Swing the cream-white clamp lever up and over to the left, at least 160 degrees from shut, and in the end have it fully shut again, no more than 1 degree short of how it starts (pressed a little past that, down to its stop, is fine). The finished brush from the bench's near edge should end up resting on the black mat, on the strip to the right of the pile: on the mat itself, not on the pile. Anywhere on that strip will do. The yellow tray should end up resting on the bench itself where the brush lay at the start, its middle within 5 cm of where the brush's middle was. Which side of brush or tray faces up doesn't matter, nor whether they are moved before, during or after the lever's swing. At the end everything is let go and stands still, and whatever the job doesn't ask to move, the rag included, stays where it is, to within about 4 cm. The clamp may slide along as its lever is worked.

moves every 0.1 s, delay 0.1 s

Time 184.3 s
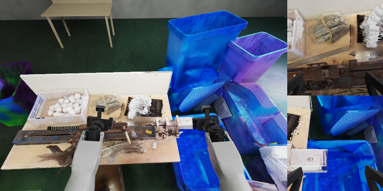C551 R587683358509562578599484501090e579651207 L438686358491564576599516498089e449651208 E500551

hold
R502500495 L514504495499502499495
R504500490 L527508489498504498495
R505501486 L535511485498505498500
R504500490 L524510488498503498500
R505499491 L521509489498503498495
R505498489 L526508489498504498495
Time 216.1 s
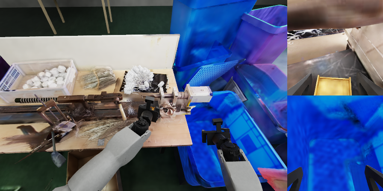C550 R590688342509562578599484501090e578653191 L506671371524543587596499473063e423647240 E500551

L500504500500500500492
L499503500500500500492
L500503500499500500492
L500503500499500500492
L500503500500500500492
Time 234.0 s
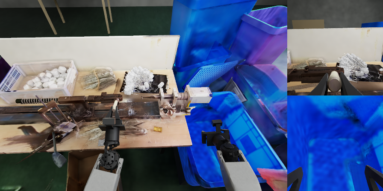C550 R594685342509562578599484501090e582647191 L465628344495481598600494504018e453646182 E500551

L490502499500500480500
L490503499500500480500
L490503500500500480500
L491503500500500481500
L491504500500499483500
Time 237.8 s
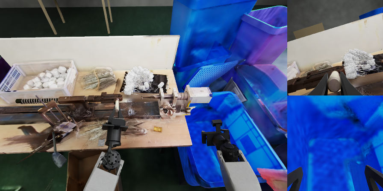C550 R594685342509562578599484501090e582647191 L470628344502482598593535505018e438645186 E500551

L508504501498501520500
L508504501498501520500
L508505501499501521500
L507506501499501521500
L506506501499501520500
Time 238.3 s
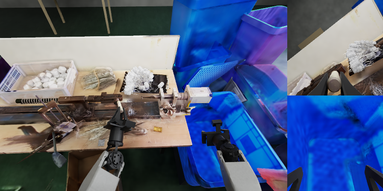C550 R594685342509562578599484501090e582647191 L474631344507486599575566504018e429643189 E500551

L506506501498500520500
L506507501498500520500
L505507501499500520500
L504507501499501521500
L504507501498501521500
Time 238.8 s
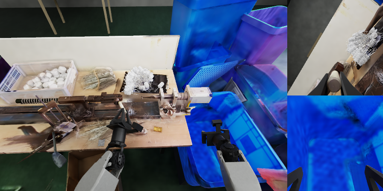C550 R594685342509562578599484501090e582647191 L477634344511491599547588503018e420641194 E500551

L503507501498501520500
L502507502499501520500
L502507501499501520500
L501508501498500520500
L500508501498500520500
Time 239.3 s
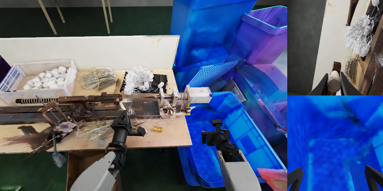C550 R594685342509562578599484501090e582647191 L478639344513497599514599501018e410637200 E500551

L500508501498501520500
L499508501499501521500
L499508501499501521500
L498507501498500520500
L498507501498500520500e491493509
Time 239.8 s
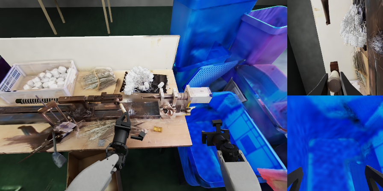C550 R594685342509562578599484501090e582647191 L478644344513503599477597500018e402633207 E500551

L497507501498500520500e493494506
L499509499498501519500
L497507500498501519500
L496507500498501520500
L495507501498500521500e494494506
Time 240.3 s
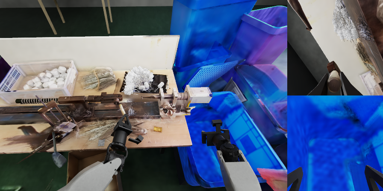C550 R594685342509562578599484501090e582647191 L476648344510509599445584498018e397630211 E500551

L495506501498500520500e496495505
L498505499498501515500
L497503500499500511500
L499502500499500507500
L499501500498500503500
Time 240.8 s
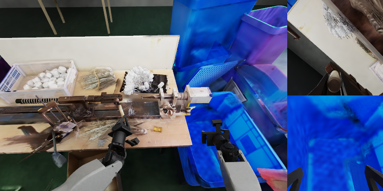C550 R594685342509562578599484501090e582647191 L474650344508512599428569497018e395628213 E500551

L499501500498500502519
L500501500498500502519
L500500500499500501513
hold
hold
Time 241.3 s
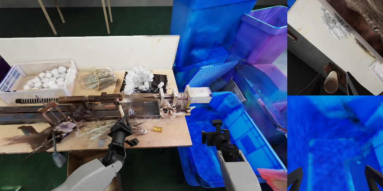C550 R594685342509562578599484501090e582647191 L474651344507513599427568496036e394628213 E500551

hold
hold
L501496487500501501508
L500495477500500500508
L499496479499500500505
L498489474
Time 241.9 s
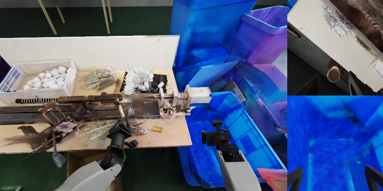C550 R594685342509562578599484501090e582647191 L473650339507514599426567496043e392626211 E500551

L498476467
L500479476
L499494490
L498502499
hold
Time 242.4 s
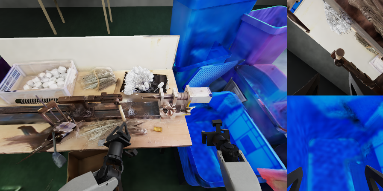C550 R594685342509562578599484501090e582647191 L473645330508514599426567497043e387622206 E500551

hold
hold
hold
hold
hold
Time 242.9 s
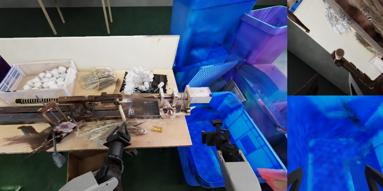C550 R594685342509562578599484501090e582647191 L473645330508514599426567496043e387622206 E500551

hold
L500498500
hold
hold
hold
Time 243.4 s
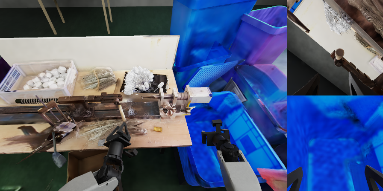C550 R594685342509562578599484501090e582647191 L473645330508515599426567496043e387622206 E500551

hold
hold
hold
hold
hold
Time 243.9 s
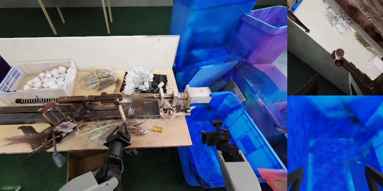C550 R594685342509562578599484501090e582647191 L473645330508514599426567496043e387622206 E500551

done
